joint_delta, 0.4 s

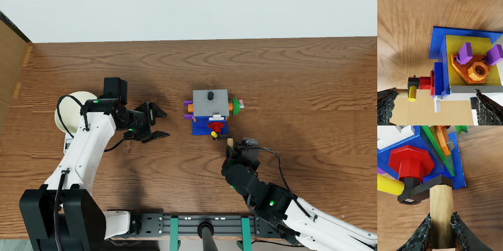R joints 56 61 18 2 34 50, 233 -76 109, 82 20 -54, 0 -94 -35, 17. L joints 0 89 64 -54 41 -102, 303 140 153, 14 -65 -75, 99 17 4, 60. Camera 68 33 799, 34 4 -94, 0 -100 -4

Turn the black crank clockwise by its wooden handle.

R512634445673500502485 L500498503499500501501
